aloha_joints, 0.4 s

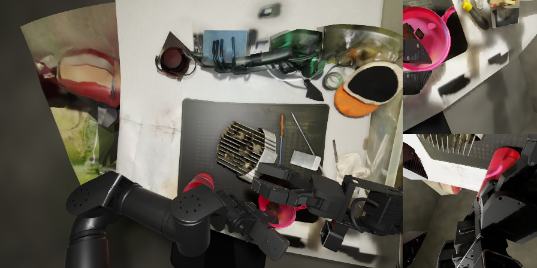R joints -19 -42 14 -105 43 -69 26, 354 -17 245, 9 96 -26, -27 28 92, 81. L joints -51 33 -73 -135 29 60 -41, 182 -118 108, -27 -62 -73, -92 38 2, 11. Camera 453 75 713, -5 11 -99, 15 -98 -12
[-0.885, 0.584, -1.270, -2.356, 0.507, 1.045, -0.720, 0.10, -0.325, -0.732, 0.242, -1.837, 0.756, -1.208, 0.449, 0.76]

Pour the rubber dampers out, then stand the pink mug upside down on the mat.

[-0.800, 0.854, -1.118, -2.549, 0.590, 0.870, -0.748, 0.00, -0.024, -0.634, 0.035, -2.009, 0.826, -1.271, 0.163, 1.00]
